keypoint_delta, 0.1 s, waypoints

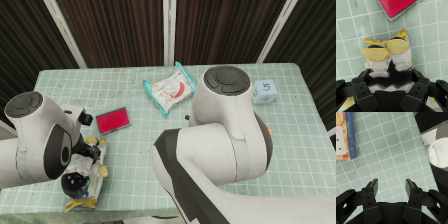R 89 585 199, 0 100 0, -36 0 -93, 50. L -274 684 218, 1 100 1, 98 -1 -21, 68. Camera 756, 0 88 48, 100 0 0

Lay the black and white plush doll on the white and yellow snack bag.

R501500500501500505498500497 L498503494485502500505500498
